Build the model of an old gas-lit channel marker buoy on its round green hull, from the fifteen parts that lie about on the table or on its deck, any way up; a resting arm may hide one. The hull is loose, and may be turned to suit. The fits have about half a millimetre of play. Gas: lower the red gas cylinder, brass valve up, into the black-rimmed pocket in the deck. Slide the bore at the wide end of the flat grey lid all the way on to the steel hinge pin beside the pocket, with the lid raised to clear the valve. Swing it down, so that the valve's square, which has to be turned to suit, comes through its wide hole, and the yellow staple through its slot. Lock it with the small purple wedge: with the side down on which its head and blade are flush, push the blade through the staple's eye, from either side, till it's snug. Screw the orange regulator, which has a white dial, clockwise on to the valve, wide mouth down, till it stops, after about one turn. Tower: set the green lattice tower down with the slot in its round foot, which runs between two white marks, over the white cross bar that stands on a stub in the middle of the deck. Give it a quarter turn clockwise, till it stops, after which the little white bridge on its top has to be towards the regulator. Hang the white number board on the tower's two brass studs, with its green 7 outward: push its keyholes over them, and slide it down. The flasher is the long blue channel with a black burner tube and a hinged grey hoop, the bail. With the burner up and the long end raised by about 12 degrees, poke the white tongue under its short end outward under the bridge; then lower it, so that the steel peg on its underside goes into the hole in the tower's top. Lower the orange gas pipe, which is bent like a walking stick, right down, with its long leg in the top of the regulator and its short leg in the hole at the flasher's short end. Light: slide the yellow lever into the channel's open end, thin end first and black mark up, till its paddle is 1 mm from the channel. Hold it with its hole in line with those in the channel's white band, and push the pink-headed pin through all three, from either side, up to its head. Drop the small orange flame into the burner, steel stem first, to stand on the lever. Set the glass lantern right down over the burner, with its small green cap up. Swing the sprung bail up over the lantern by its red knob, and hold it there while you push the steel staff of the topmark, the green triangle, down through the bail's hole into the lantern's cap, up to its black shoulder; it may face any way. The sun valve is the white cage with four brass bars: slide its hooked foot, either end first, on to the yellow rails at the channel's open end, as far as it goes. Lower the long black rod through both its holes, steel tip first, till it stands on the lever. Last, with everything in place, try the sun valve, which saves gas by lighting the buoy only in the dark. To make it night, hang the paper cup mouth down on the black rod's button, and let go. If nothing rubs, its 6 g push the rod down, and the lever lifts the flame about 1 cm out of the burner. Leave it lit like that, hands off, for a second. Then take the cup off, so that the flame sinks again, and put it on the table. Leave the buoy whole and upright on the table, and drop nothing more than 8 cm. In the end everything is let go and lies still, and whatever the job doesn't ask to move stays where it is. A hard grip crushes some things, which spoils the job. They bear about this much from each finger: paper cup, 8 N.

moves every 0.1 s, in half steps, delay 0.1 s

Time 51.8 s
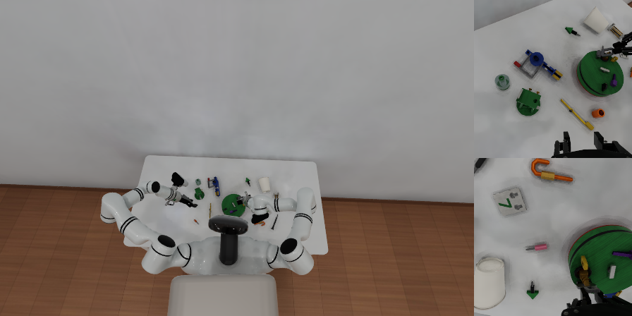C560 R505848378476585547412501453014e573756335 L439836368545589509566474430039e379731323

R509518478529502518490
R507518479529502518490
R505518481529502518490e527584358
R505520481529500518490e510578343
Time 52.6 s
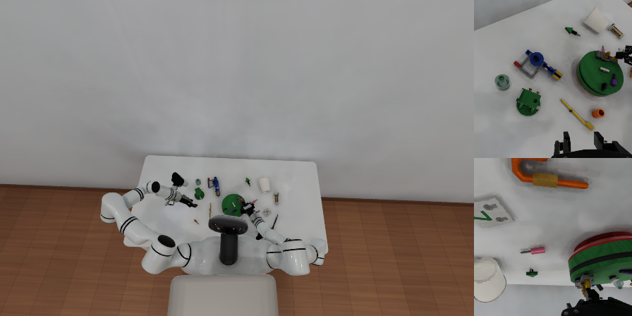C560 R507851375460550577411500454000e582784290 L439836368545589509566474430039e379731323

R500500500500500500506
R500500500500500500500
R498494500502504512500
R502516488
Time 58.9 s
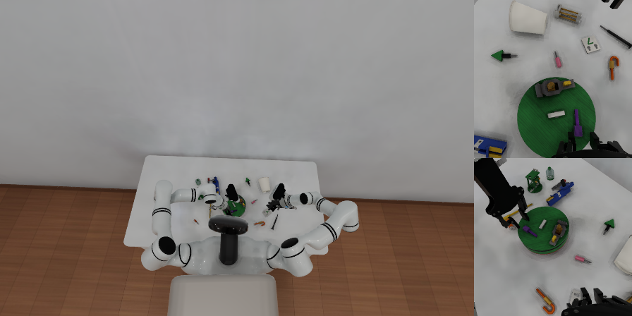C560 R544840366457588520551506586013e602733315 L489851361526596510534500406026e419750345

R520490497480520503500
R516492498484516504500
R510496500492510501500
R510496498492510501500
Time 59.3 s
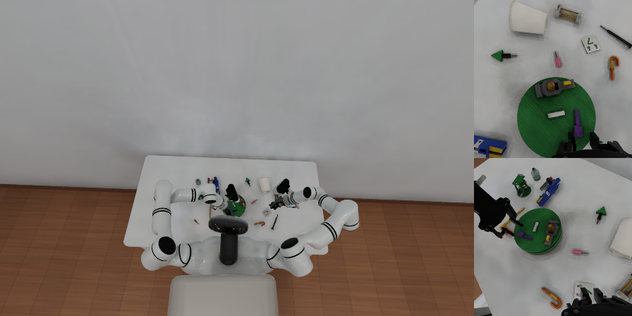C560 R547839366457589515562518576013e602732315 L489851361526596510534500406026e419750345

R510494497488512502500
R514492498486516502500
R512494498488512502500
R508498499494506501500
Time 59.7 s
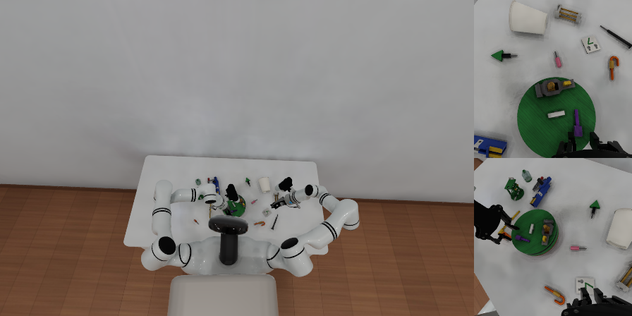C560 R549837365457589511569525568013e602731316 L489851361526596510534500406026e419750345

hold
hold
hold
L504510501
L507518503
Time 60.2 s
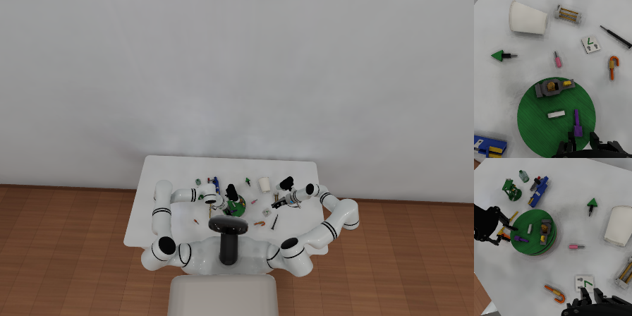C560 R550837365457589511570526567013e602731316 L489851361526596510534501406026e419750345

L506520501
L506516499
L504514499
L504510499
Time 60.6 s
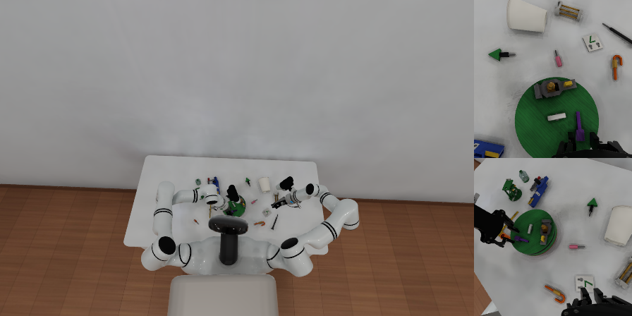C560 R550837365456589511570526567013e602731316 L490854362526596510534501406026e421752345

L502510502
L504512501
L502512502
L502506500500500500474
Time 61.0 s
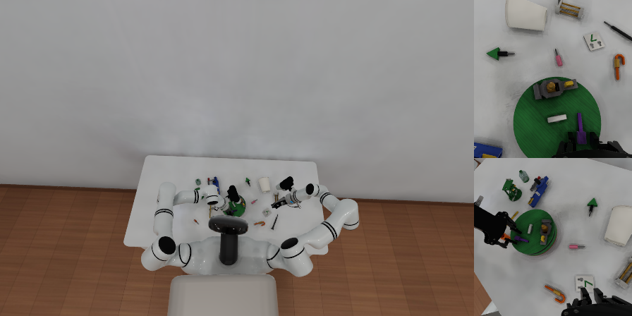C560 R550837365456589511570526567013e602731316 L491856362526596510534501406026e422753344

L502502500500500500474
L500500500500500500487
L500500500500500500490
L500500500500500500490
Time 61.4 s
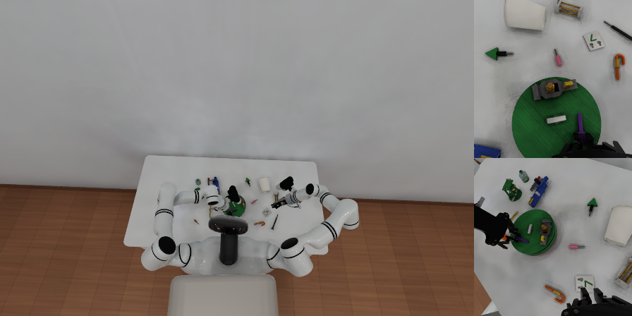C560 R550837365456589511570526567013e602731316 L491857362526596510534501406011e422753344

L500500500500500500490
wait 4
L500474500
L500448500
L508470513500486502490
L513504518499472504490
L513512506498484502490
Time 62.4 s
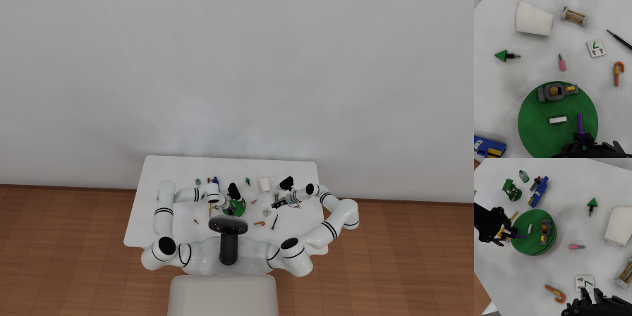C560 R550837365456589511570526567013e602731316 L492851363524596511542500409011e423750346

L519506503500496500490
L516506510500494500490
L517504507
L515504506500496500490
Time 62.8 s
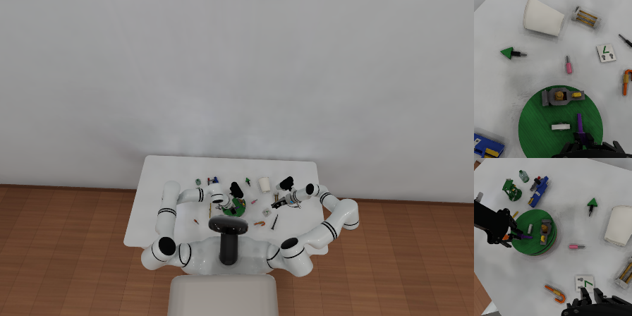C560 R550837365456589511570526567013e602731316 L495853365523597512548500412011e427752345

L515504506
L515504506500496500490
L515504506
L510502502
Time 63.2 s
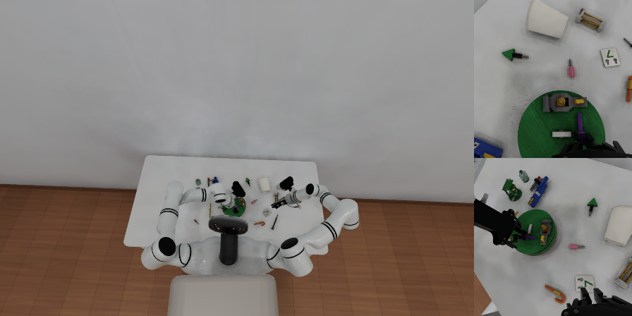C560 R550837365456589511570526567013e602731316 L497854366522597513550500413011e430753345

L504500501
hold
hold
hold
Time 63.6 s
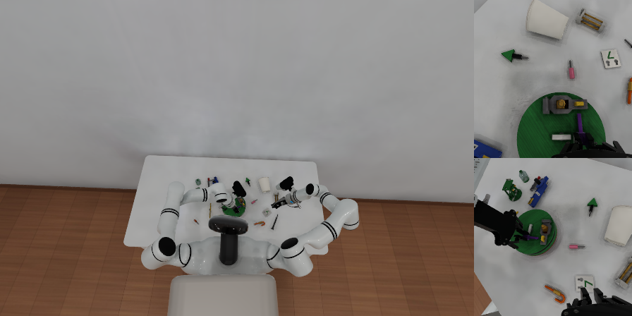C560 R550837365456589511570526567013e602731316 L498854366522597513550500414011e432753345

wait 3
L506500501
L511500504500500502490
L510500502
L506502501
L504502501
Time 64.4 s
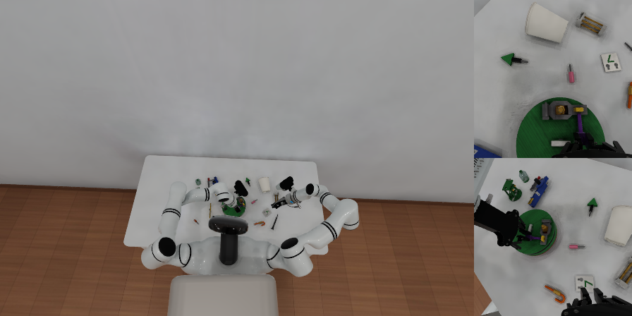C560 R550837365456589511570526567013e602731316 L500854367522597513550500414011e434753345

L504500501
L507500503
L509502505
L513502506
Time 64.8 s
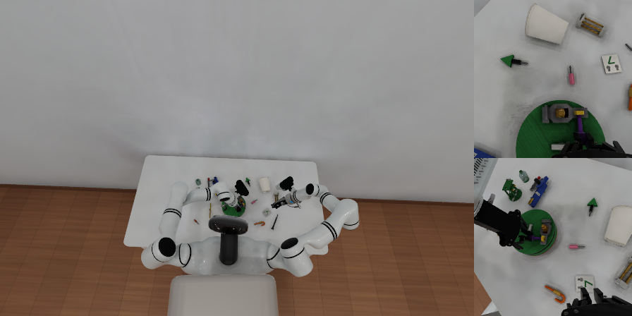C560 R550837365456589511570526567013e602731316 L501854368522597513550500414011e435754345

L513500506
L511500506
L513502506
L513502506
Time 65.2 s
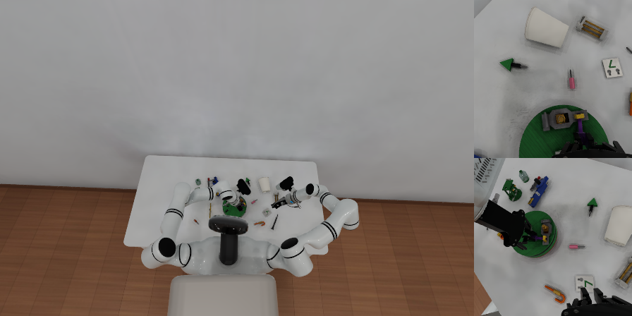C560 R550837365456589511570526567013e602731316 L504855369521597513550500414011e438754345

L500500500
L500500500
hold
hold
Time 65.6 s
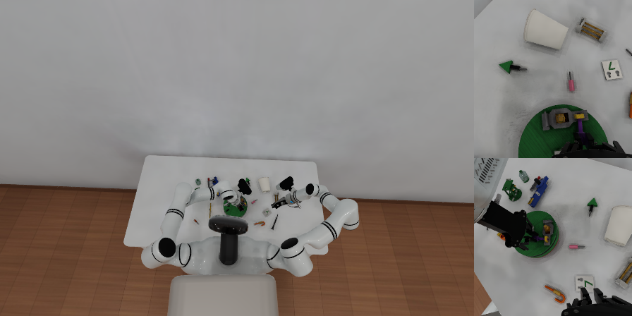C560 R549837365456589511570526567013e602731316 L504855370522597513550500413011e439754344

hold
hold
L505500503500496500490
L509500507500492500490
L509500507500492502490
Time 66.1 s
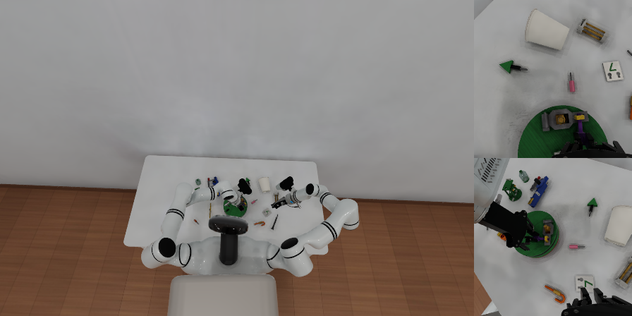C560 R549837365456589511570526567013e602731316 L505855370522597513552500415011e440754344

L511500504500492502490
L513500504500490500490
L509500503500492500490
L504500501
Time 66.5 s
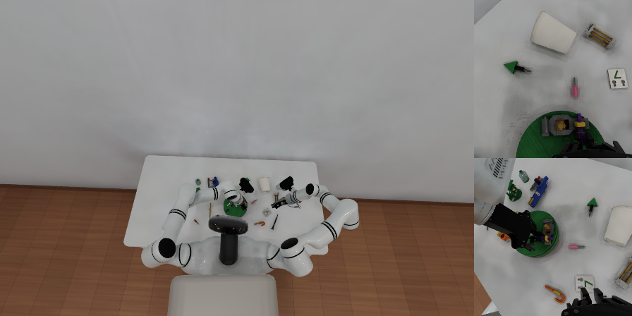C560 R549837365456589511570526567013e602731316 L507855371520597515558500418011e443754344

hold
hold
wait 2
L502500498500500500514
L502500498500500500510
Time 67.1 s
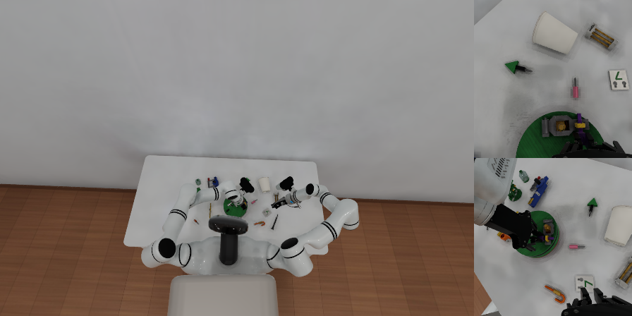C560 R549837365456589511570526567013e602731316 L508855372520597515558500419012e444754343

L500500500500500500507
hold
hold
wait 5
L489470492496500503515
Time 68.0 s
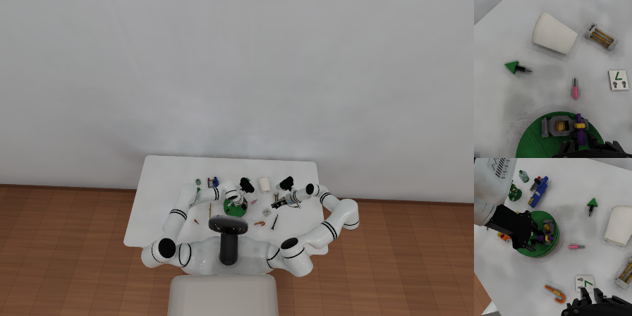C560 R549837365456589511570526567013e602731316 L508855371520597515558500419020e444753344

L476440486495502505515
L452454487497502509509
L433482484496500511500
L428496477494500511500
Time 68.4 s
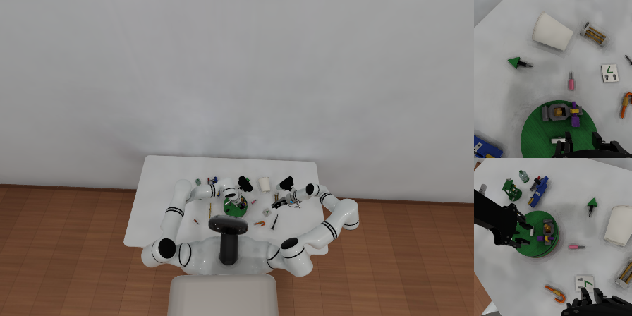C560 R549837365456589511570526567013e602731316 L502847367517598511557500418035e439749346

L430500478496498511500
L429506474495500509500
L429506474495500509500
L428512477493498509500
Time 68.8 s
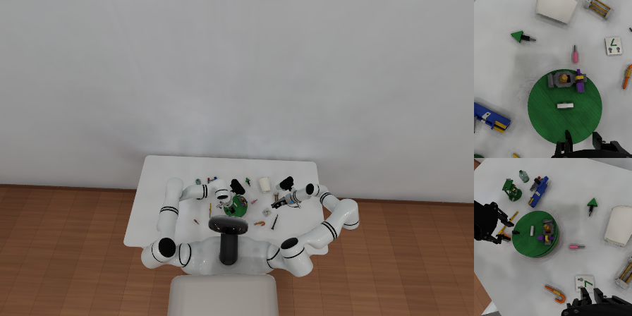C560 R549837365456589511570526567013e602731316 L488847362510599507557500418035e430747347

L432516478493500509500
L436516477495500509500
L459510484497500507500
L474520492
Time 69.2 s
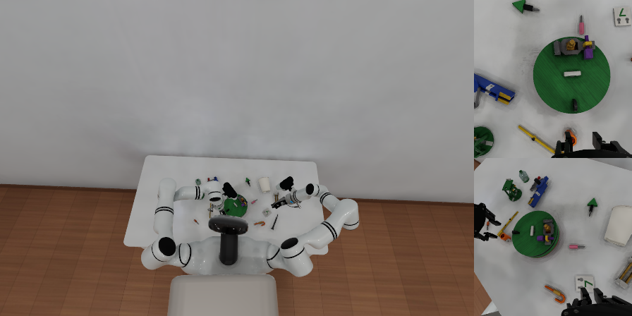C560 R549837365456589511570526567013e602731316 L476850357505600503556500417035e424747347

L483530494499500504500
L485530492
L493524493496500503500
L491520493
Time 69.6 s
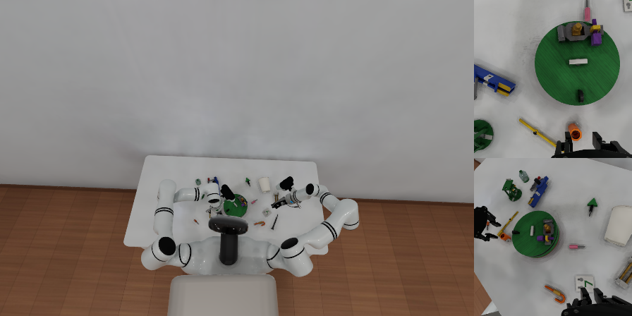C560 R549837365456589511570526567013e602731316 L472855356502600502556501417035e423750346

L493516493
L493516495498502502500
L493516497
L495514495
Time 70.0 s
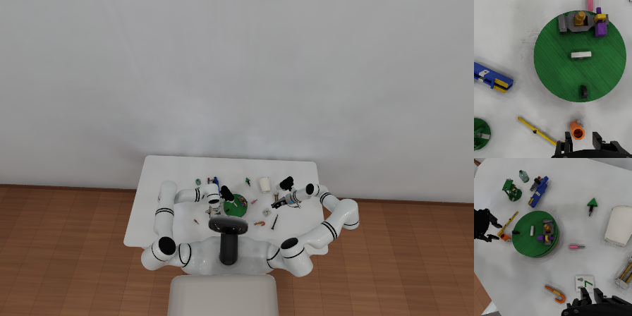C560 R549837365456589511570526567013e602731316 L471858355500600501556501417035e423752345

L495512495
L498508498e499516494
L498504498e499512494
L497504496
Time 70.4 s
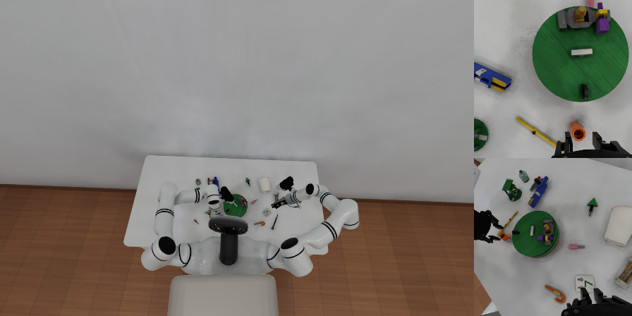C560 R549837365456589511570526567013e602731316 L471860355501600501556500417035e423753345

L498502498
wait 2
L498512498498500502500
L498520498
L501520496498502500500
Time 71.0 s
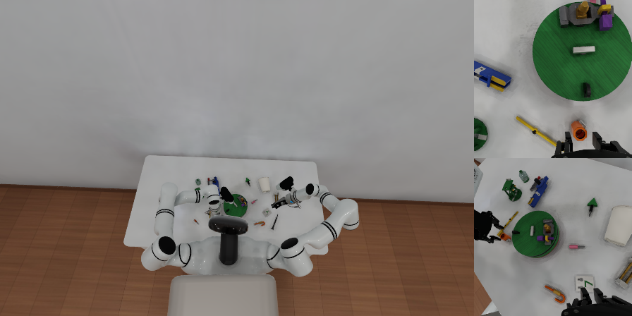C560 R549837365456589511570526567013e602731316 L470861355499600500556501417035e424754344

L502516498
L502514498
L502510498
L502510500
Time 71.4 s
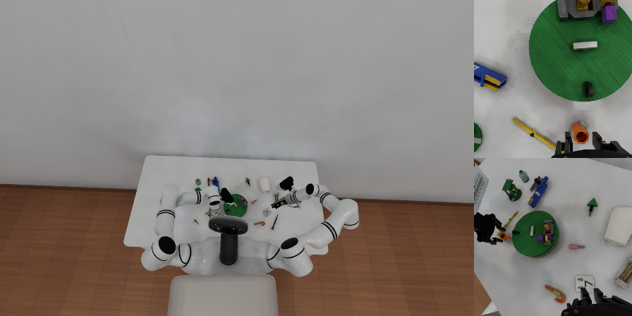C560 R549837365456589511570526567013e602731316 L470864354499600500555500417035e425757343

L500514500e498520490
L500512500e498520490
L499508496500502500476
L502502498500502500476
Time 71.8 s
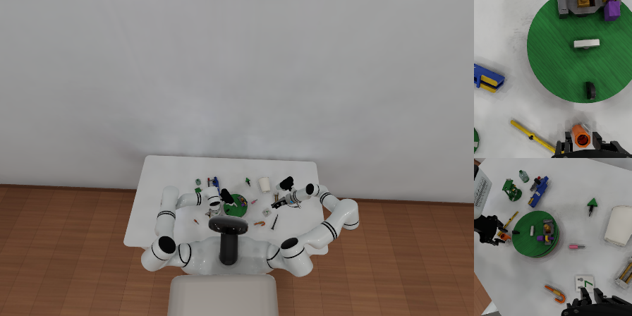C560 R549837365456589511570526567013e602731316 L470866355499600500555500416030e424759342

L502500498500500500485
L502500500500500500490
L502500500500500500490
L502500498500500500490
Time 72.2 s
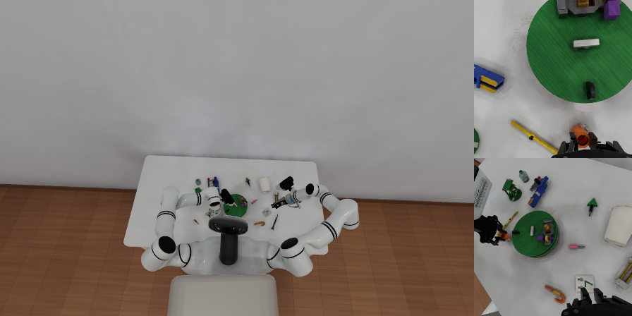C560 R549837365456589511570526567013e602731316 L470866355499600500554500416022e425759342

hold
hold
hold
hold
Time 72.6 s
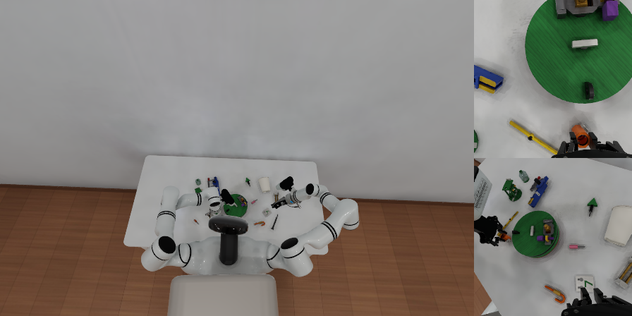C560 R549837365456589511570526567013e602731316 L470866354499600500554500416022e424759342

R482486499504494514521 L500470502499500496490
R463470497508488525521 L502440502499498492490
R476484491503494520512 L498450510
R474484488501492522500 L500458512500494484490
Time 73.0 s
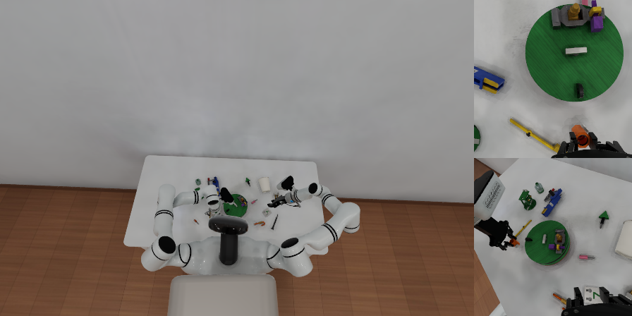C560 R545833365447584512563530572033e603735313 L471860354503600499555498416022e420756343

R458470490506486529500 L511450506497490468490
R454466489507488533500 L506448513499486464490
R453468487507488533500 L504454512497486466490
R454468489509488533500 L507456509497488464490
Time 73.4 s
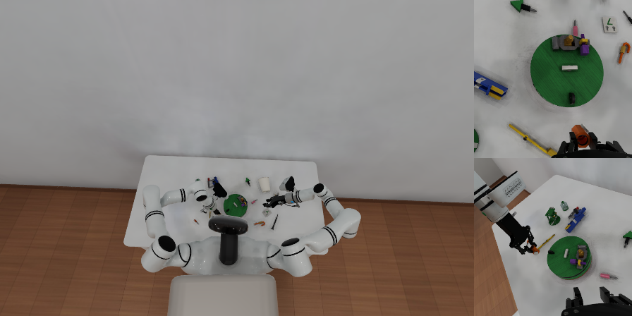C560 R536826364429570510547537580033e604742310 L475849355525597498557484420022e406753340

R452466489509488535500 L509454509496488462490
R452466491509490535500 L507454509493486465490
R450466491511490535500 L507456507493486465490
R450464491511490535500 L509456507492486463490
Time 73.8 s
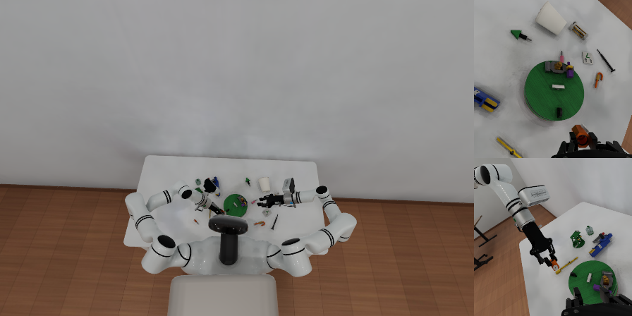C560 R527818362414550508530538587033e601752309 L478839356551586497555465424022e393754331

R450464491512492537500 L509458505490486463490
R450464491514492536500 L511456506488488463490
R450464491511492535500 L513456504488490463490
R448462494514494536500 L514456502486490464490
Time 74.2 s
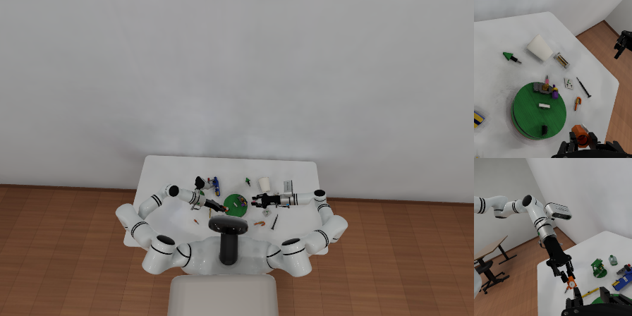C560 R517810361403525506515534593033e595762310 L481829358572569498548447430022e387759321

R446460494516494536500 L516456500486492464490
R438472493508494527500 L516458500489494465490
R429478497505496519500 L516460500489494465490
R445486498506498511500 L512472500490496475490
